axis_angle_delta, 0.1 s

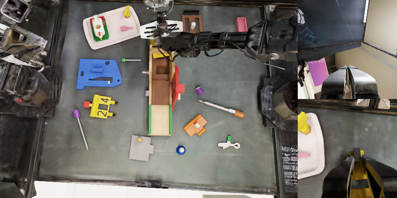R 284 21 61, 73 13 -67, 17 -99 -1, 9. L -35 230 486, -12 -87 48, 4 48 88, 0. Camera -225 26 863, 25 2 -97, 5 -100 0

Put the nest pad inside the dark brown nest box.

right position: 0.0 0.3 -0.3; rotation: -0.01 0.24 -0.97 1.6; gripper: 0.6
left position: 0.0 0.0 0.0
